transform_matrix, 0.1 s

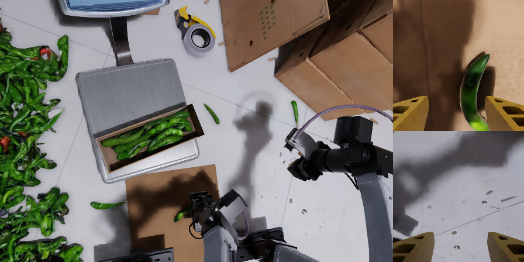R 266 -289 228, 0 0 -100, 66 -75 0, 44. L 136 -20 48, 4 -5 -100, -100 -7 -3, 50. Camera 314 177 851, 9 -26 -96, -9 -96 25
right matrix: 0.754 0.656 -0.002 0.266 0.656 -0.754 0.004 -0.289 0.001 -0.005 -1.000 0.228; gripper: 0.044
left matrix: 0.067 -0.997 0.035 0.136 -0.997 -0.069 -0.045 -0.020 0.047 -0.032 -0.998 0.048; gripper: 0.050

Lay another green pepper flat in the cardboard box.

right matrix: 0.755 0.655 -0.003 0.267 0.655 -0.755 0.004 -0.289 0.000 -0.005 -1.000 0.228
left matrix: 0.035 -0.999 -0.002 0.125 -0.999 -0.035 0.014 0.000 -0.014 0.002 -1.000 0.017
